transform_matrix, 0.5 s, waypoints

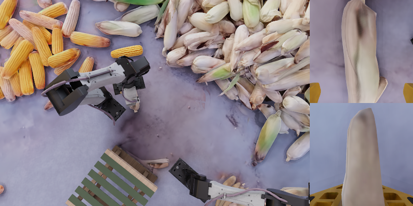R 339 -738 53, 23 -24 -94, -78 -62 -3, 23. L 123 217 113, -15 -10 -98, -82 57 7, 83. Camera 78 4 1186, 7 8 -99, 66 -75 -1
right matrix: 0.582 -0.781 0.227 0.339 -0.743 -0.624 -0.242 -0.738 0.331 -0.028 -0.943 0.053; gripper: 0.023
left matrix: -0.550 -0.822 -0.148 0.123 -0.819 0.566 -0.096 0.217 0.162 0.068 -0.984 0.113; gripper: 0.083

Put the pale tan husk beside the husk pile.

right matrix: 0.578 -0.796 0.180 0.329 -0.764 -0.605 -0.226 -0.735 0.289 -0.007 -0.957 0.020; gripper: 0.054
left matrix: -0.552 -0.823 -0.137 0.123 -0.819 0.566 -0.097 0.217 0.157 0.059 -0.986 0.113
